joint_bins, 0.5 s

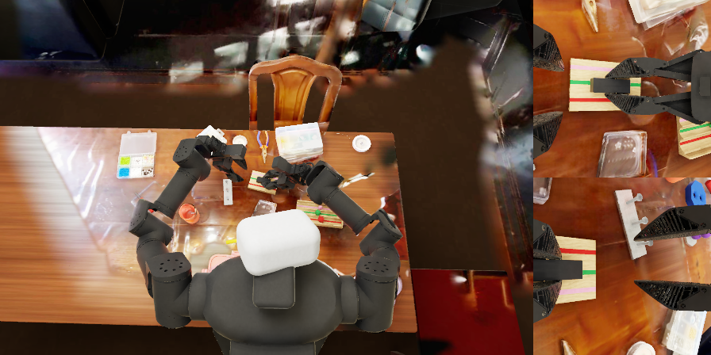R joints -36 -24 54 -84 -12 33 41, 468 37 35, 16 68 -72, 97 -23 -1, 22. L joints -41 32 -43 -78 -14 14 -82, 478 121 87, -12 -48 -87, -97 22 0, 44. Camera -5 8 1345, 35 1 -94, 2 -100 -1

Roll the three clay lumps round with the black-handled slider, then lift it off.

122 119 121 95 120 158 131 0 128 128 128 128 128 128 128 123
